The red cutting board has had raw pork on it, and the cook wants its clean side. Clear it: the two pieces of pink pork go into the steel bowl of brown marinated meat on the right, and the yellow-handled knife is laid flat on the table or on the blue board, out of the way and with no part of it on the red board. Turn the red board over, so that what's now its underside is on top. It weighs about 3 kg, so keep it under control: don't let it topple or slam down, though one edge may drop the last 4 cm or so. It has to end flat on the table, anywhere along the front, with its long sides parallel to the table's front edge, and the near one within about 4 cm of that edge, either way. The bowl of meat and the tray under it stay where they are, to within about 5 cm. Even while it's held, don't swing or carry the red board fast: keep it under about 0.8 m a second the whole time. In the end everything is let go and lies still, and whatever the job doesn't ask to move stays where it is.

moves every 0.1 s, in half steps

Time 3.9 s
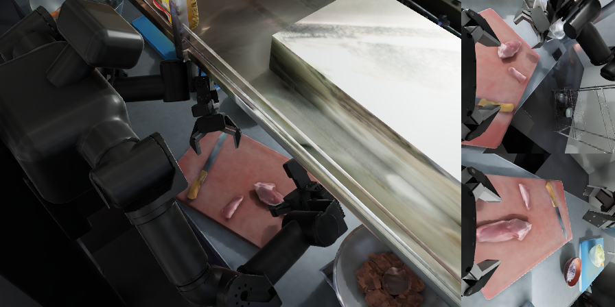C555 R537776403460575553580500560107e496718318 L490760422514571431402521502107e398733471

L425580486545554522500e539478530
L433568506541546517500e530480525
L443554517534536516500e524484520
L459538520527526513500e517488515
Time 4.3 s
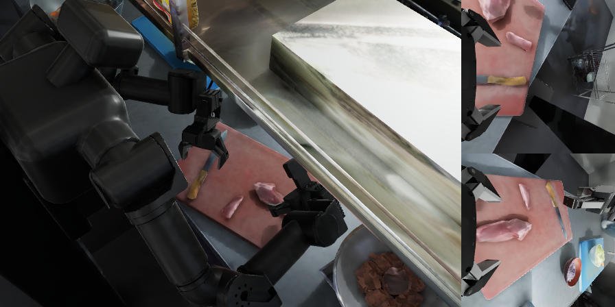C555 R537776403460575553580500560107e496718318 L477773423485587453407504535107e403729476

L477522516517516506500e511492510
L492508507505506503500e505496504
L496502503
hold
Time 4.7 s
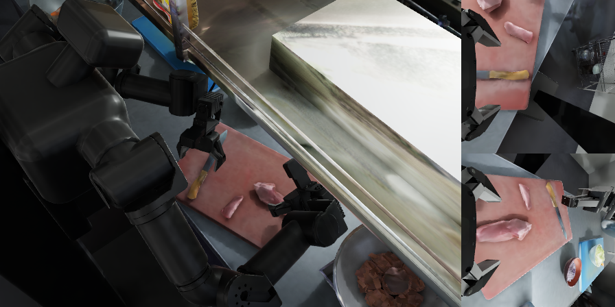C555 R537776403460575553580500560107e496718318 L475775424482589457408500540107e405728476

hold
hold
R491522509500500500493 L507522512500500500464
R484544519500500500493 L516544521500500500464
R482550518500500500494 L511550514502500501471e520482518
